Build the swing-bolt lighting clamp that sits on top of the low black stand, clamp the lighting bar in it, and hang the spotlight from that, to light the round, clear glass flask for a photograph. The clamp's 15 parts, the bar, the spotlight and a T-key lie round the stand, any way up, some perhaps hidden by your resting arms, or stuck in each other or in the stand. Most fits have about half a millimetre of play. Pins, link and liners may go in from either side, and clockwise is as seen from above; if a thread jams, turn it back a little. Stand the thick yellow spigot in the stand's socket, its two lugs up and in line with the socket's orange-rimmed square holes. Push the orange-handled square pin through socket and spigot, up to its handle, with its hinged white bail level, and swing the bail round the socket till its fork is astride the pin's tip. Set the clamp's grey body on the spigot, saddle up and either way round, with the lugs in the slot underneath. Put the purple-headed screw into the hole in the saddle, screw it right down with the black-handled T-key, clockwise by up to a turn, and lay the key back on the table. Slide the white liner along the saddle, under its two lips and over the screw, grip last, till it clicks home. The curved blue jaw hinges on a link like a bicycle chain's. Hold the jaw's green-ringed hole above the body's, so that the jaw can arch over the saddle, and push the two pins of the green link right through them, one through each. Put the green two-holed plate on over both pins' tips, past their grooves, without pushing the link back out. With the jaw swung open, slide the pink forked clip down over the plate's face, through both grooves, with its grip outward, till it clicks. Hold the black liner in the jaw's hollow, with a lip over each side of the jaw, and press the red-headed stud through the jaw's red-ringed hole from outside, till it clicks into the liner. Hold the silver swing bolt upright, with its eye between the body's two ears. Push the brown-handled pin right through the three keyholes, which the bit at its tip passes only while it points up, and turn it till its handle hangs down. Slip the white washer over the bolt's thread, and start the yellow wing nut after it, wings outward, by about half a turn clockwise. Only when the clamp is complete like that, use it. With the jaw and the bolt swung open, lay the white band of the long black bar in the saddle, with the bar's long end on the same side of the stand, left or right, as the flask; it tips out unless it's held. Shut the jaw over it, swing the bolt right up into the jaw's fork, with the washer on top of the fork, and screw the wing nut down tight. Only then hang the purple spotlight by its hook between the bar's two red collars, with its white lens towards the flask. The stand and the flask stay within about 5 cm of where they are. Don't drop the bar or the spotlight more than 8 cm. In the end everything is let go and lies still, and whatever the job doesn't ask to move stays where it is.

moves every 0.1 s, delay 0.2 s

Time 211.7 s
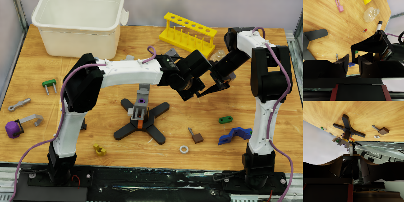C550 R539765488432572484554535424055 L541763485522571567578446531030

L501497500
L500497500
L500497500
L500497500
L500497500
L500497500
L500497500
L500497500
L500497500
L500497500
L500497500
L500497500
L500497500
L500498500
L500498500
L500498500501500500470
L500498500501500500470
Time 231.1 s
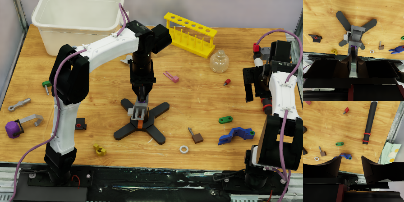C550 R591765481493583556599499513067 L497764479498599514600501508012

hold
hold
L500500499500500500514
L500500499500500500514
L499500499500500500513
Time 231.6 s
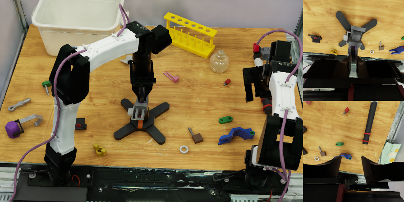C550 R591765481493583556599499513067 L497764479498599514600501508012

hold
L501498500
L501497500
L501497500
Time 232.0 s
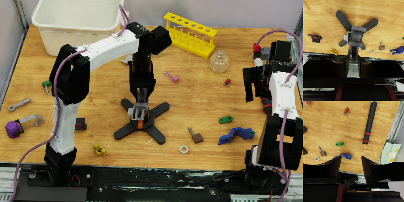C550 R591765481493583556599499513067 L496765479497599514600501508024

L501497500
L501498500
L500498500
L500498500
L500498500
L501498500
L500498500
L500498500
L500498500
L500498500
L500498500
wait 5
L501491500500500500511
L500482499500500500511
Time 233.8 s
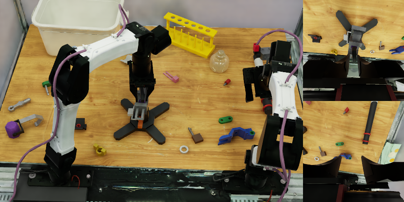C550 R591765481493583556599499513067 L496764479498599514600501508024

L500471500498500500508
L499466499496500500500
L497479499490500500500
L495498499484501501500
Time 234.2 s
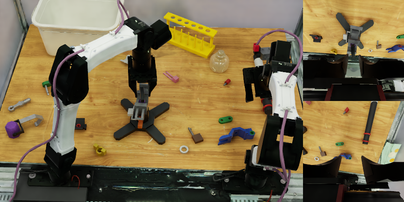C550 R591765481493583556599499513067 L498753480502598518600496508035

L494515499482501503500
L496518497485503504500
L499512495490504502500
L501506495494504501500
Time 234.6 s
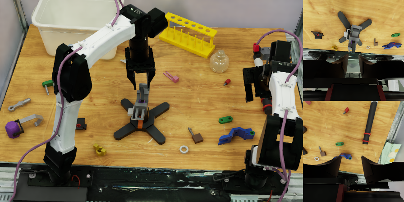C550 R591765481493583556599499513067 L496753482502600508599497512035

L502504497495504501500
L501505498496503501500
L501505499496503501500
L501508499496503502500
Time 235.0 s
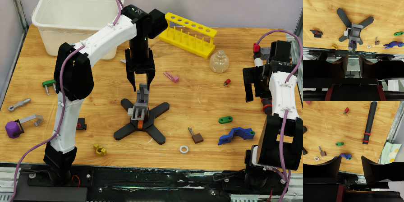C550 R591765481493583556599499513067 L497753481502600505599497510035

L500507499497502502500
L500504500
hold
L499498500
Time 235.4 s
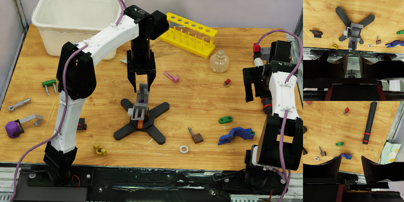C550 R591765481493583556599499513067 L497755481500600502600499508035

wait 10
L501504499
L501509498
L501510498
L501513497
L502512499
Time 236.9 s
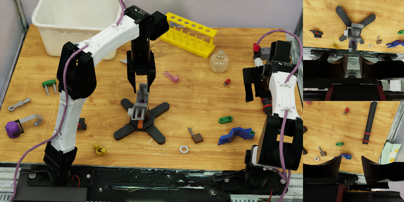C550 R591765481493583556599499513067 L496757480500600501600500508035

L502513499501499499500
L502513499
L502512499
L503512499
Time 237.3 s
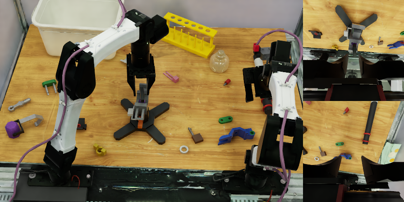C550 R591765481493583556599499513067 L496760480499600501600500508035

L503510499
L502508499
L502505499
L502503498
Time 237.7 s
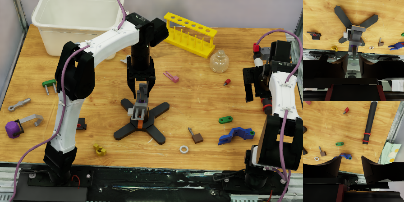C550 R591765481493583556599499513067 L496762480500600501600500508035

L501503498
L501503497
L501502497
L501501498
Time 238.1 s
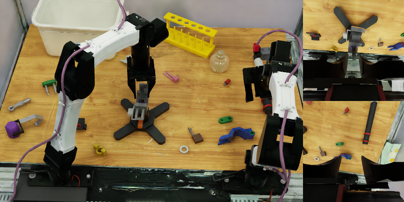C550 R591765481493583556599499513067 L496762480500600501600500508035

hold
hold
L500501499500500500465
L500501499500500500465
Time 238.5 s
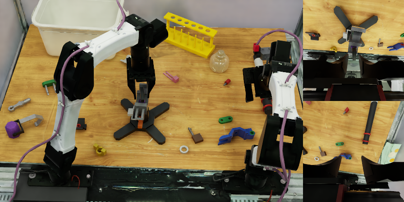C550 R591765481493583556599499513067 L496763480501600502600499509035

L500500500500500500477
L500500500500500500490
L500500500500500500490
L500500500500500500490
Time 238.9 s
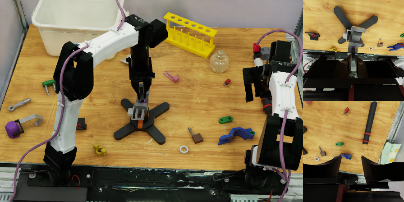C550 R591765481493583556599499513067 L496763480501600502600499509011

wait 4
L500500500500516501490
L500500500500532501490
L500500500501546501490
L501501501501554501490
L500504502500557502490
L500506502500559503490
